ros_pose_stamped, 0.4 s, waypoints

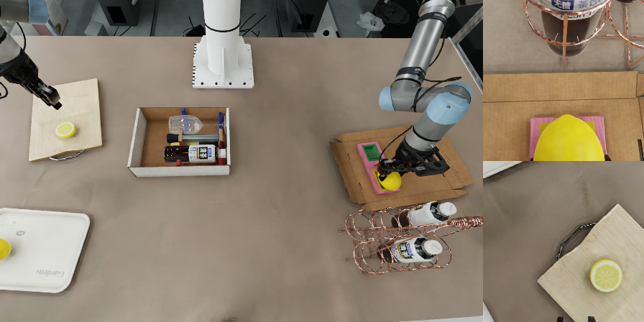R 360 -507 203, 0 0 -100, -51 -86 0, 26. L 577 567 48, 24 2 -97, 10 -100 0, 62. Camera 855 -9 799, -43 7 -90, 6 100 5
right_pose: {position: {x: 0.3601, y: -0.5073, z: 0.2032}, orientation: {x: 0.965, y: -0.264, z: 0.000, w: 0.001}}
right_gripper: {position: 0.0265}
left_pose: {position: {x: 0.5774, y: 0.5669, z: 0.0479}, orientation: {x: -0.991, y: -0.049, z: -0.123, w: 0.005}}
left_gripper: {position: 0.0619}

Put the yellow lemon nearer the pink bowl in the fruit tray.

right_pose: {position: {x: 0.3600, y: -0.5073, z: 0.2032}, orientation: {x: 0.965, y: -0.263, z: 0.000, w: 0.001}}
right_gripper: {position: 0.0262}
left_pose: {position: {x: 0.5738, y: 0.5686, z: 0.0718}, orientation: {x: -0.992, y: -0.049, z: -0.119, w: 0.006}}
left_gripper: {position: 0.0820}
